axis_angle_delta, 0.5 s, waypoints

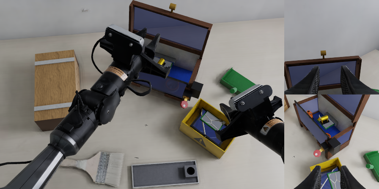R 290 -212 262, 75 28 -60, 38 -92 4, 25. L 437 -39 361, 79 -59 -16, -60 -80 -1, 28. Camera 4 33 950, 44 -6 -89, -13 -99 0

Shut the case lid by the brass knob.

right position: -3.0 -2.5 1.3; rotation: 0.43 -0.60 -0.68 12.1; gripper: 2.6
left position: 5.2 -3.6 -1.8; rotation: -0.53 -0.72 0.45 5.2; gripper: 3.2
